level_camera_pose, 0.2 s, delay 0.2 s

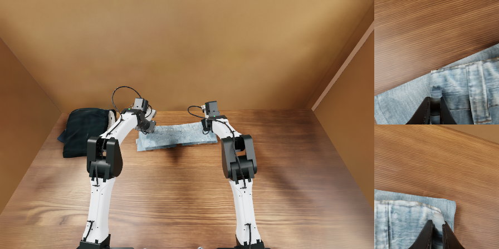R 112 785 657, 3 77 64, 96 -19 18, 9. L -228 789 625, 9 91 40, 96 3 -28, 9. Camera 838, -2 77 64, 100 3 0
R528696414503577564596481518009 L443697406509591540596503472009

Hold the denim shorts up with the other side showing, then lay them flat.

R529701413504579561596481518000 L443700405509592538596502472000
